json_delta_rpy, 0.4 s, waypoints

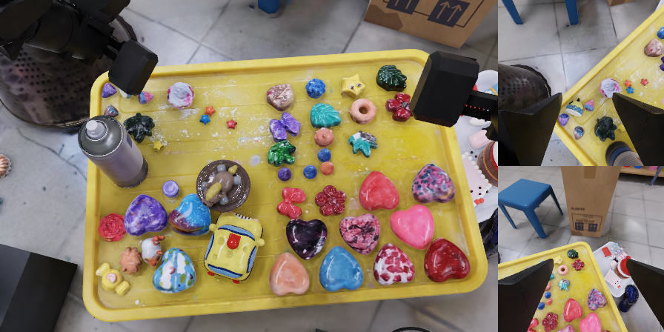R 354 -306 275, 77 1 -64, 0 -100 -1, 86. L 381 159 115, 41 -25 -88, -41 -91 6, 62. Camera 70 -109 679, 31 8 -95, 24 -97 0

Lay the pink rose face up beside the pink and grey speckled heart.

{"right": {"position": {"x": 0.0, "y": -0.2, "z": 0.0}}, "left": {"position": {"x": -4.7, "y": -61.3, "z": -72.4}, "rotation": {"roll": 4.8, "pitch": 2.1, "yaw": -19.8}}}
